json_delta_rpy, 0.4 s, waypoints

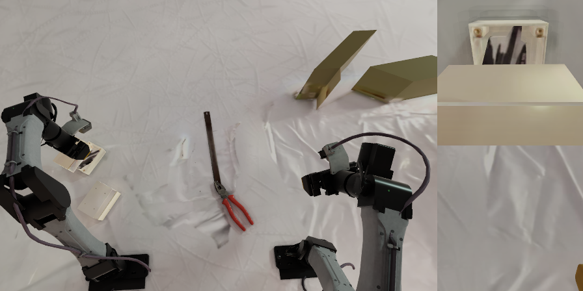R 220 -343 203, 43 12 -89, 23 -97 -2, 93. L 388 463 106, -2 0 -100, -51 -86 1, 68. Camera 42 -28 886, 39 -2 -92, -6 -100 0

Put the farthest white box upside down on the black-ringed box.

{"right": {"position": {"x": -2.2, "y": -17.8, "z": -3.0}, "rotation": {"roll": -1.8, "pitch": 4.4, "yaw": 1.5}, "grip": 1.00}, "left": {"position": {"x": 0.2, "y": 0.1, "z": -0.2}, "rotation": {"roll": 0.0, "pitch": -0.1, "yaw": 0.0}, "grip": 0.50}}
